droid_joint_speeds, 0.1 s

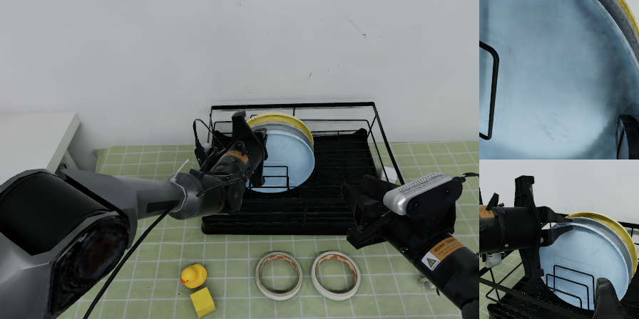R joints 31 88 -17 5 -58 1, 328 -126 257, 88 45 -18, 44 -90 -8, 30. L joints -33 125 -73 -25 -32 -96, 514 9 192, 88 -35 -31, 40 22 89, 4. Camera 23 31 669, 67 3 -74, -1 -100 -5

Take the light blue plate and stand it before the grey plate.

[0.00, 0.00, 0.00, 0.00, 0.00, 0.00, 0.70, 0.00, 0.00, -0.01, 0.00, 0.00, 0.00, 0.76]
